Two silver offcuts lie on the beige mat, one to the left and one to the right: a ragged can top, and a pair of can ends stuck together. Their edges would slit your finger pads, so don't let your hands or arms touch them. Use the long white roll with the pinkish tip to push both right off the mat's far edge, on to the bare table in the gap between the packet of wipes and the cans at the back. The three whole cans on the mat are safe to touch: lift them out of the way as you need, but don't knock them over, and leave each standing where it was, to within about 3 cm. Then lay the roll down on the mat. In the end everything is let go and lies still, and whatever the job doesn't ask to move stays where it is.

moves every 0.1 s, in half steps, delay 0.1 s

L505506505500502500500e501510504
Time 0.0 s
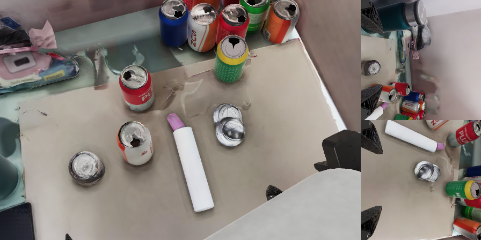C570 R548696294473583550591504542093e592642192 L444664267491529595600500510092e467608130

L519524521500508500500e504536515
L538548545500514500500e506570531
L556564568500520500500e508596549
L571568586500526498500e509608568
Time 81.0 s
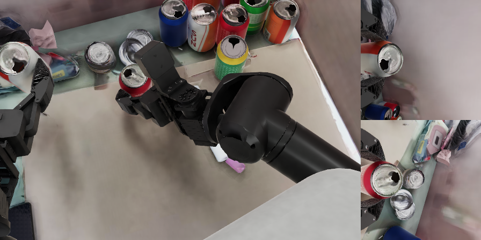C570 R474702346451565558576500565062e575648263 L434656334500525597600500500061e451656191

R500500500500500500528
R500500500500500500514
hold
hold
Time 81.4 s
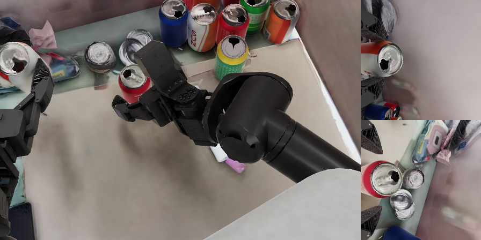C570 R474702346451565558576500565092e575648263 L434656334500525597600500500061e451656191

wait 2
R512476485498500498500
R524452473497502496500
R528436469496504497500
R528438467496504497500
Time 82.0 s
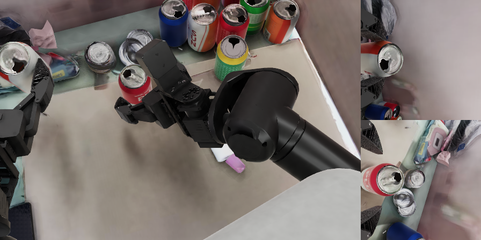C570 R477696342453568557577499564092e577649262 L434656334500525597600500500061e451656191

R528440467496504497500e515500496
R527438467496504499500e510500499
R537426463494504497500
R544410453493506495500
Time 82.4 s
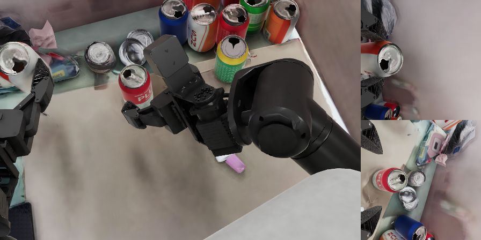C570 R483684334457571555578499562092e578649261 L434656334500525597600500500061e451656191

R523438475
R504476499e508498503
R504502501e523496509
R502504500
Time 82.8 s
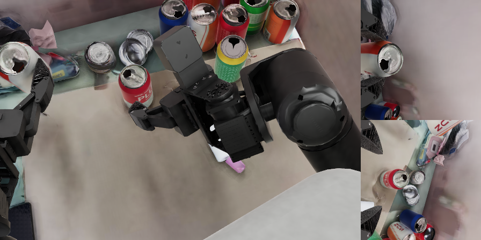C570 R488674330459573555580500560092e574650259 L434656334500525597600500500061e451656191

hold
hold
hold
L519530494496502501490e509500491
L571604479488512502490e532498468
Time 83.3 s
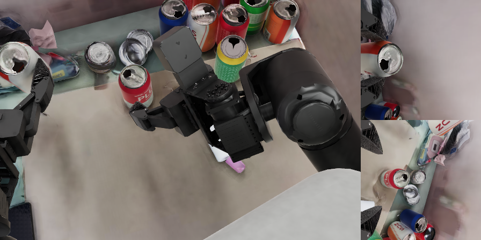C570 R488675330459573555580500560092e575650260 L434656334500525597600501500061e452656190

L648686451476524501490e558494439
L707726416470534500490e572486425
L643638438482524498490e547488452
L634606433484522496490e540486459
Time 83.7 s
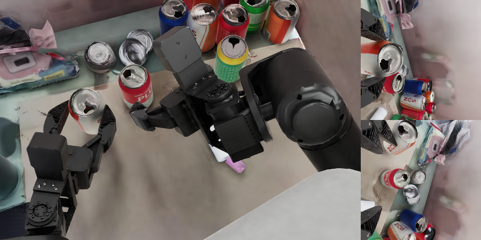C570 R488675330459573555580500560092e575650260 L460688325514538592599502484061e461655181

L608576444490520501490e532488468
L582558456490514497490e521492479
L520512488
hold
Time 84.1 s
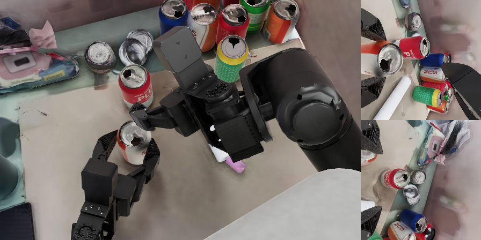C570 R488675330459573555580500560092e575650260 L477700316524543587596500474061e466653176

hold
hold
hold
L500500500500500500532
L500500500500500500532
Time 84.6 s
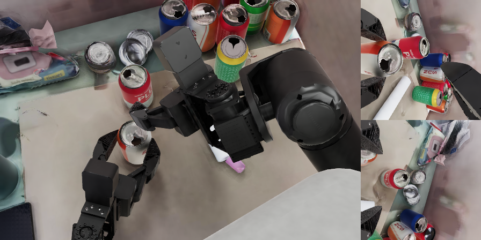C570 R488675330459573555580500560092e575650260 L478700316524543587596500474062e466653175

L500500500500500500529
L500500500500500500514
hold
hold
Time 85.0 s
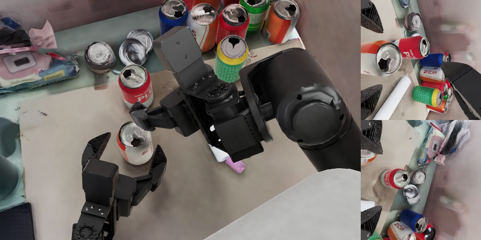C570 R488675330459573555580500560092e575650260 L478700316524543587596500474092e467652175

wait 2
L494472485496492499500
L490444468494486501500
L493418461496482499500e502482456
L492414457494480499500e493482459
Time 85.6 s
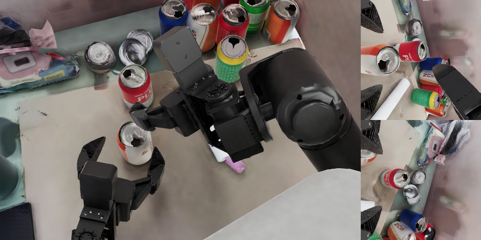C570 R488675330459573555580500560092e575650260 L476694312517546587598500481093e469651172

L497446473498490502500
L505476495
hold
hold
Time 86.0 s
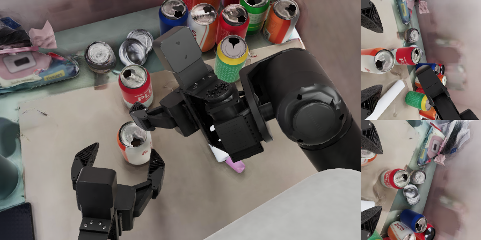C570 R488675330459573555580500560092e575650260 L475685308511547587599501487093e468649167

hold
hold
hold
hold
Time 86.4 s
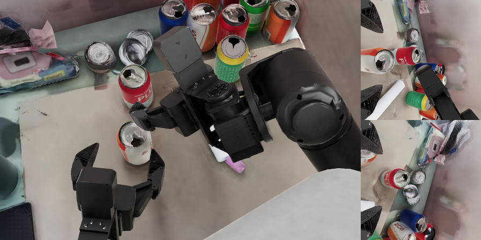C570 R488675330459573555580500560092e575650260 L475685307511547587599501487093e468649167

hold
hold
hold
hold
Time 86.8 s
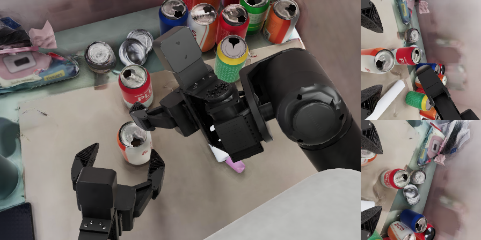C570 R488675330459573555580500560092e575650260 L475685307511547587599501487093e468649167

hold
hold
hold
hold
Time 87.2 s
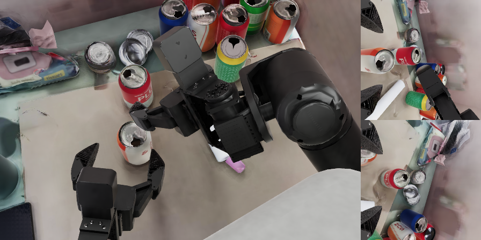C570 R488675330459573555580500560092e575650260 L475685307511547587599501487093e468649167

done
